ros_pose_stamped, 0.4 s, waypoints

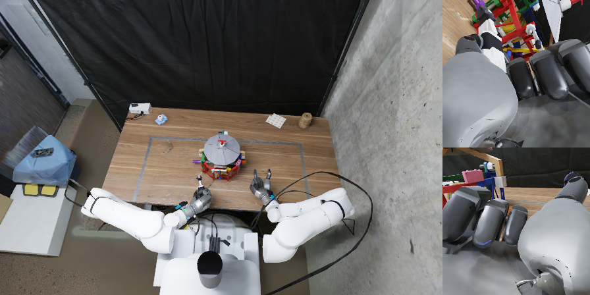R 483 -224 122, 88 12 45, -24 -72 65, 83, tips -84 -117 230, -81 -216 229, -31 -138 134, -12 -143 127, 7 -146 125. L 342 113 128, 92 24 -31, 27 -96 8, 34, tips -53 149 220, -54 195 221, -18 147 127, 0 153 117, 17 159 112. Camera -125 -11 1378, 51 2 -86, 5 -100 1
right_pose: {position: {x: 0.4830, y: -0.2238, z: 0.1223}, orientation: {x: 0.464, y: 0.242, z: 0.803, w: 0.287}}
right_gripper: {position: 0.0833}
right_thumb: {thumb_x: -0.0844, thumb_y: -0.1174, thumb_z: 0.2296}
right_index: {index_x: -0.0810, index_y: -0.2160, index_z: 0.2292}
right_middle: {middle_x: -0.0306, middle_y: -0.1376, middle_z: 0.1344}
right_ring: {ring_x: -0.0122, ring_y: -0.1426, ring_z: 0.1270}
right_little: {little_x: 0.0066, little_y: -0.1460, little_z: 0.1255}
left_pose: {position: {x: 0.3422, y: 0.1135, z: 0.1281}, orientation: {x: -0.798, y: -0.136, z: -0.585, w: 0.049}}
left_gripper: {position: 0.0336}
left_thumb: {thumb_x: -0.0533, thumb_y: 0.1492, thumb_z: 0.2202}
left_index: {index_x: -0.0539, index_y: 0.1951, index_z: 0.2213}
left_middle: {middle_x: -0.0178, middle_y: 0.1470, middle_z: 0.1266}
left_ring: {ring_x: -0.0004, ring_y: 0.1530, ring_z: 0.1171}
left_little: {little_x: 0.0172, little_y: 0.1589, little_z: 0.1121}

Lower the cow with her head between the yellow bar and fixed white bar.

right_pose: {position: {x: 0.4830, y: -0.2239, z: 0.1223}, orientation: {x: 0.464, y: 0.242, z: 0.802, w: 0.287}}
right_gripper: {position: 0.0850}
right_thumb: {thumb_x: -0.0845, thumb_y: -0.1180, thumb_z: 0.2296}
right_index: {index_x: -0.0809, index_y: -0.2156, index_z: 0.2294}
right_little: {little_x: 0.0066, little_y: -0.1462, little_z: 0.1253}
left_pose: {position: {x: 0.3247, y: 0.0318, z: 0.1231}, orientation: {x: -0.768, y: -0.024, z: -0.641, w: -0.001}}
left_gripper: {position: 0.0000}
left_thumb: {thumb_x: -0.0535, thumb_y: 0.1487, thumb_z: 0.2203}
left_index: {index_x: -0.0537, index_y: 0.1945, index_z: 0.2213}
left_ring: {ring_x: -0.0004, ring_y: 0.1529, ring_z: 0.1173}
